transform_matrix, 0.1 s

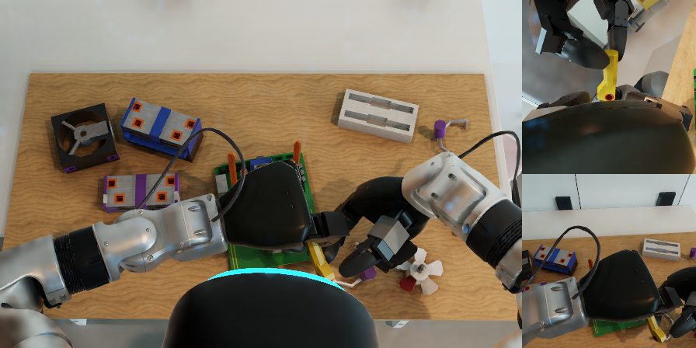R 204 -63 113, -75 66 -5, 46 47 -75, 35, tips -31 62 136, -30 104 127, -56 40 57. L 222 -32 142, 8 -45 -89, 12 -88 45, 12, tips 0 73 129, 3 92 132, 43 42 57. Camera 0 0 859, 38 4 -92, 9 -100 -1
right matrix: 0.472 0.461 -0.751 0.204 0.589 0.468 0.658 -0.063 0.655 -0.754 -0.051 0.113; gripper: 0.035; thumb: -0.031 0.062 0.136; index: -0.030 0.104 0.127; middle: -0.056 0.040 0.057
left matrix: 0.989 0.122 0.084 0.222 0.146 -0.883 -0.446 -0.032 0.020 0.453 -0.891 0.142; gripper: 0.012; thumb: 0.000 0.073 0.129; index: 0.003 0.092 0.132; middle: 0.043 0.042 0.057

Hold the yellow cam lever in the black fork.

right matrix: 0.471 0.463 -0.751 0.213 0.591 0.467 0.658 -0.070 0.655 -0.754 -0.053 0.113; gripper: 0.043; index: -0.030 0.103 0.127
left matrix: 0.989 0.121 0.084 0.222 0.146 -0.883 -0.446 -0.032 0.020 0.454 -0.891 0.142; gripper: 0.000
